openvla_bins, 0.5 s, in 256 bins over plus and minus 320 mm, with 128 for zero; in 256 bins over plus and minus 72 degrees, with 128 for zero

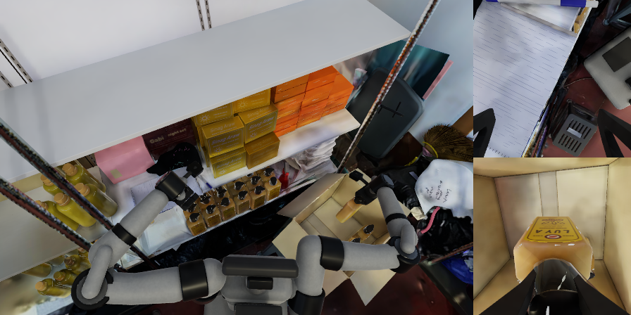R 547 192 1229, -18 51 84, 82 -39 42, 25. L -196 126 974, 1 28 96, 74 65 -19, 89. Camera 1441, 0 -54 -84

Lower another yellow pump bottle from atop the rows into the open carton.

144 148 165 134 134 116 0 128 128 128 128 128 128 253
